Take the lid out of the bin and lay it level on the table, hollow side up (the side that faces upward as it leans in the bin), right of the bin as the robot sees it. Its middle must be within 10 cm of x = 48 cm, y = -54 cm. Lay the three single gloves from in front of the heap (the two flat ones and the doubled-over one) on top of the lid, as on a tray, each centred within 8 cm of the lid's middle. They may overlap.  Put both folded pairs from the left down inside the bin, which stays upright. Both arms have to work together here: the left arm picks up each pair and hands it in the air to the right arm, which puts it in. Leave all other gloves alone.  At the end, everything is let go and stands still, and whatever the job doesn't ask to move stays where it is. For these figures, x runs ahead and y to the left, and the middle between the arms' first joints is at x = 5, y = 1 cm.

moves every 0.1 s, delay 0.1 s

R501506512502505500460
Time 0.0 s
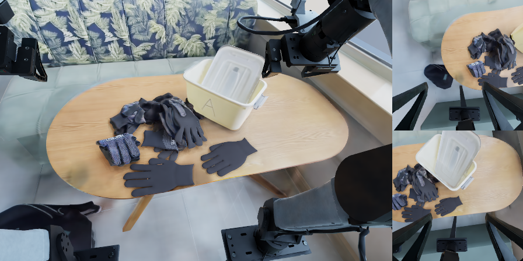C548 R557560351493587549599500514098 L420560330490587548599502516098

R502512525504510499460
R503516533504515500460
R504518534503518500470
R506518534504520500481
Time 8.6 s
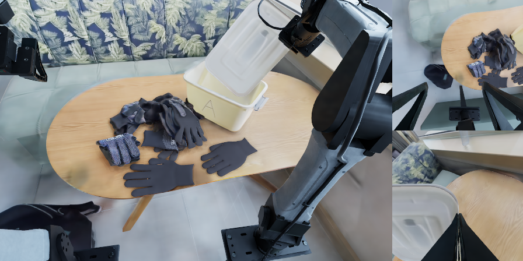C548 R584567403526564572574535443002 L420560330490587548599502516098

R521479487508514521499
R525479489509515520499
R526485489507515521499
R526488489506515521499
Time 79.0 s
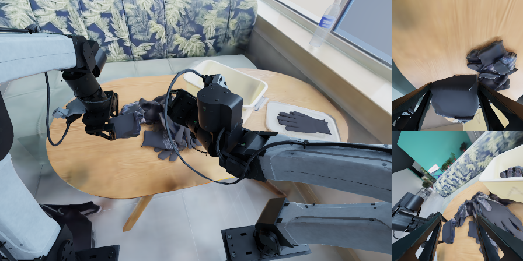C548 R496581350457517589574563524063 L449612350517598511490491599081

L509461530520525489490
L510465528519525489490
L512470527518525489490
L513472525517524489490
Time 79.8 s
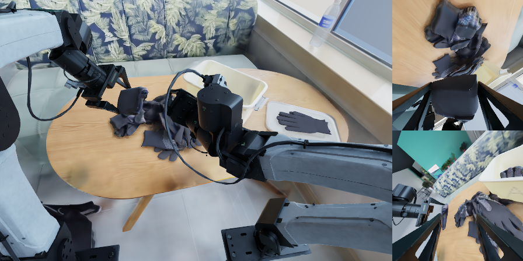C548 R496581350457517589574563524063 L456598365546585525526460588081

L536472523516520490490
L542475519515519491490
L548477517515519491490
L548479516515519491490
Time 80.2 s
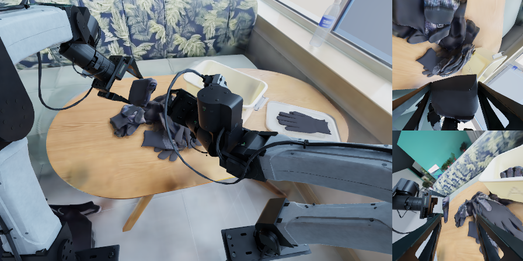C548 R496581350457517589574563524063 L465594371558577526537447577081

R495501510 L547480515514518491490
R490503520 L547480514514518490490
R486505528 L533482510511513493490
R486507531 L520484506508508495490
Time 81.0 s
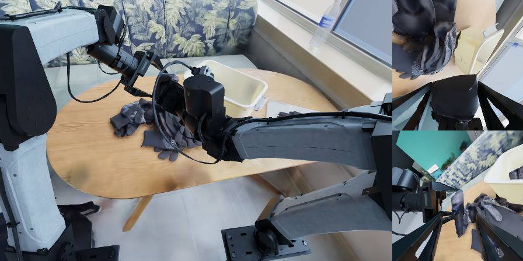C548 R490583361457517589573564524063 L481591376570568522544435561081

R496502514 L505488503504503498490
R496501514 L504493501502502499490
R496502515 L503497500
R497503514
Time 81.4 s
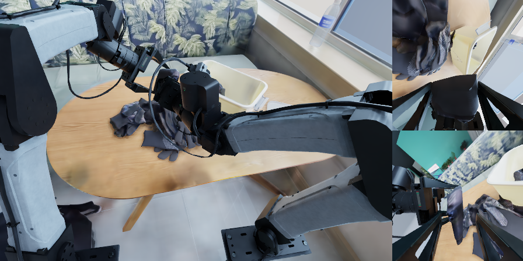C548 R488583365456517588573564524063 L482587377571566524544431557081

R498503513
R498503513
R498503513
R499502511
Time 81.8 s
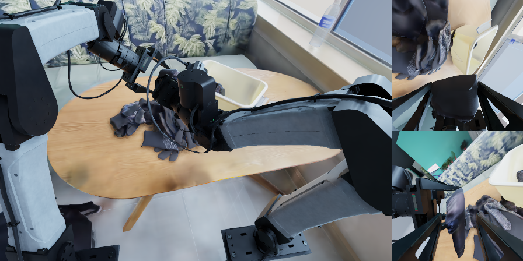C548 R486584367456517588573564524063 L482588377571566523545432558081

R501502508
R501501507501501500460
R502501506500501500460
R502503506500501499460
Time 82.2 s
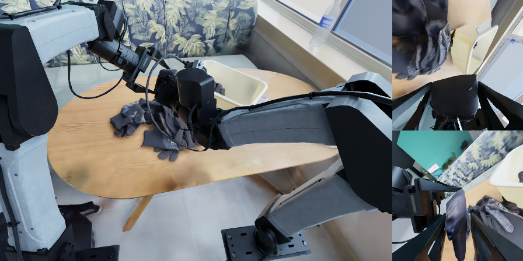C548 R486584368456516588573564525034 L482588377571566523545432558081

R502503506500501499475
R500502504500500500488
R500501504500500499491
R500501503500501499491
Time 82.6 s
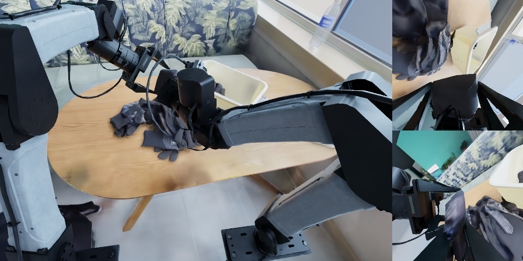C548 R486584369456517588573564524010 L482588377571566523545432558080

R501500502500501499491
R502501502 L501500498
R501500502 L502500498
L502500498
L502500498
L502500498
L502500497
L502500497
L502500497
L502500497500501499518
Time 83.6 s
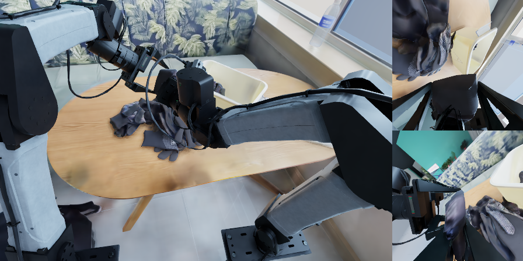C548 R486584369456517588573564524010 L481588378571567524545432558080

L502500497500501499518
L502500497500501499513
R501500498 L499501499
R500500498 L497502500
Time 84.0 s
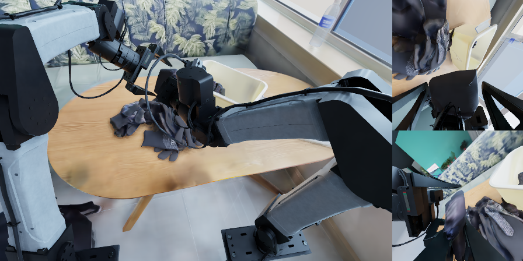C548 R486584370456517588574563524010 L483587377572565523544431557097

R500500498 L497502500
R500500498 L487492496
R500500498 L476482493
R501500498 L469473492
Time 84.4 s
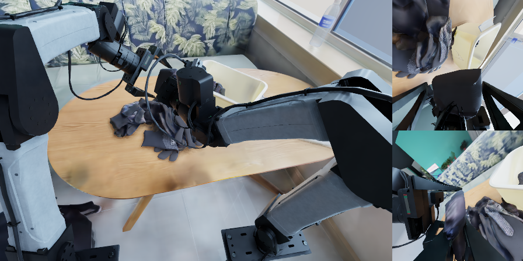C548 R485584370456517588574563525010 L482588375572566520545433559097

R504499500 L463464494506500500500
R520496507499500497491 L460464493511501507500
R530493511497495492491 L461464493516504512500
R534486512497490490491 L460467491518505518500
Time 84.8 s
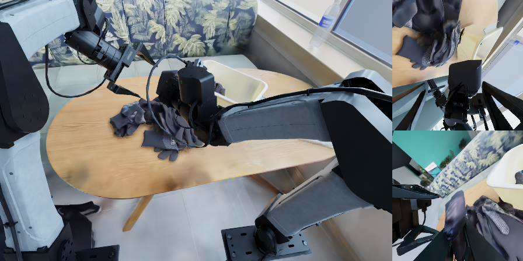C548 R490586371458522588576561521010 L471584370571569517546437562097

R527478510499484490491 L456472490519506521500
R521474509500481490491 L453477489519506523500
R520474508500479490491 L451480488518506525500
R519475507500478489491 L451481487518505525500
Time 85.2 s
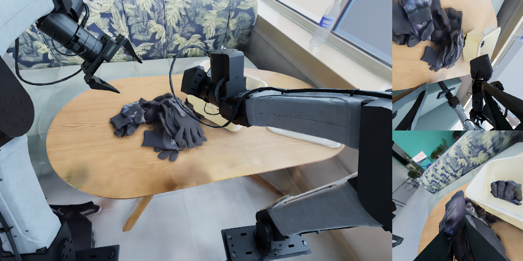C548 R506585377459535584583553518010 L460578365560577521560439552097

R519475507500478489491 L451481486517505526500
R519475507501477489491 L451483483515505526500
R520478510501477488491 L451489481512505525500
R521487512500477487491 L450492481510505525500
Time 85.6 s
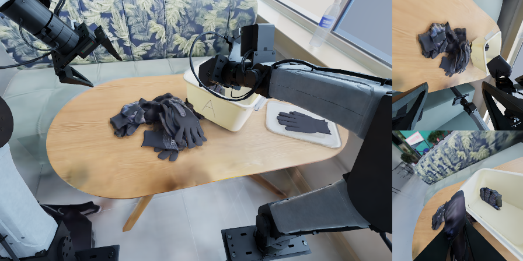C548 R519579382454547576586543525010 L448573361544584531575446538097

R521493513499476486491 L450493480510505525500
R519496513498475484491 L451491479510505526500
R517496514499475483491 L451490479510505526500
R515499514500474483491 L464491487508503520500
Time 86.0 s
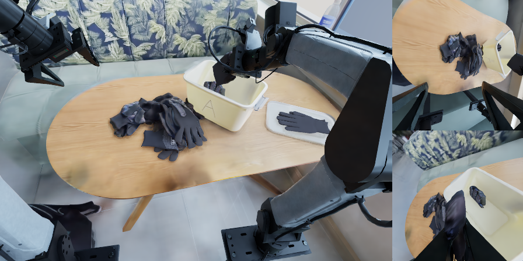C548 R531579386452563562588533535010 L435571354528588538587460529097

R515502515501474482491 L476494493505501513500
R514508516500475482491 L486498498502500508500
R514511516500476482491 L489498499501499505500
R513517515499477481491 L489497499501498504500
